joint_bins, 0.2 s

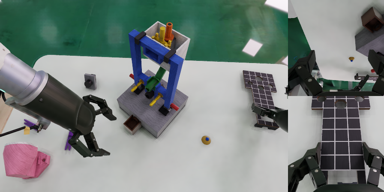R joints 73 -33 -67 79 -151 -34 149, 536 -436 26, 64 -10 -76, -18 -98 -2, 72. L joints -146 68 161 -64 0 59 -167, 374 103 180, -10 -43 -90, 99 -7 -8, 93. Camera 238 -3 651, 49 4 -87, 2 -100 -3

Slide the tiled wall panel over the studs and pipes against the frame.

155 146 113 137 180 124 91 159 128 128 128 128 128 128 128 249
